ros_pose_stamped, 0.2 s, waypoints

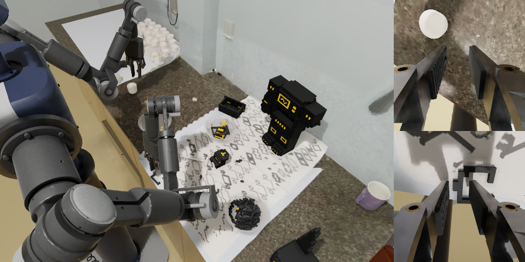R 284 -66 30, -9 -1 -100, 19 -98 -1, 23. L 453 416 141, -8 3 -100, 66 -75 -7, 26. Camera 83 -656 933, 38 55 -74, 83 -56 0
right_pose: {position: {x: 0.2837, y: -0.0657, z: 0.0297}, orientation: {x: 0.994, y: 0.098, z: -0.045, w: 0.002}}
right_gripper: {position: 0.0235}
left_pose: {position: {x: 0.4529, y: 0.4162, z: 0.1407}, orientation: {x: -0.934, y: -0.355, z: 0.030, w: 0.028}}
left_gripper: {position: 0.0259}

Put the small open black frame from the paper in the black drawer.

right_pose: {position: {x: 0.2829, y: -0.0647, z: 0.0272}, orientation: {x: 0.994, y: 0.101, z: -0.045, w: 0.000}}
right_gripper: {position: 0.0251}
left_pose: {position: {x: 0.4529, y: 0.4162, z: 0.1407}, orientation: {x: -0.934, y: -0.356, z: 0.030, w: 0.029}}
left_gripper: {position: 0.0290}
